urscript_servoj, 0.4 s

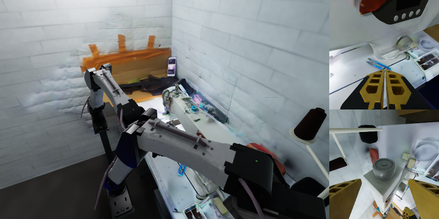R joints -55 118 118 -76 -39 36, 337 -540 225, 64 20 -75, -76 0 -65, 94. L joints -74 124 99 -26 -37 -35, 248 -256 138, 73 -32 -61, -41 -91 -1, 0. Camera 19 -639 680, 35 72 -60, 90 -43 0
servoj([-0.9639, 2.0518, 2.0586, -1.3207, -0.6854, 0.6248]) # right
rq_move(0) # right
servoj([-1.2900, 2.1576, 1.7254, -0.4453, -0.6517, -0.6152]) # left
rq_move(255) # left

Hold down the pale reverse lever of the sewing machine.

servoj([-0.9594, 2.0610, 2.0566, -1.3141, -0.6997, 0.6339]) # right
servoj([-1.2971, 2.1674, 1.7499, -0.4404, -0.6732, -0.6044]) # left
